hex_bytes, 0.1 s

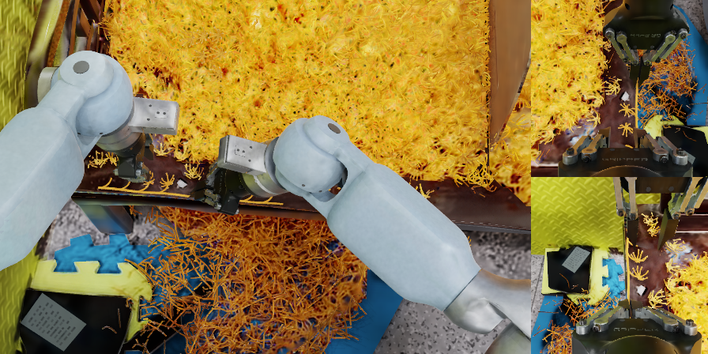R -111 1276 362, -57 82 5, 9 0 100, 4. L -176 1233 393, 10 100 1, -10 2 -100, 32. Camera 1286, 0 96 29, 100 0 0

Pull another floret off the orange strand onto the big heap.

800800800800800800FFF7EB82087980A8027FEAEB
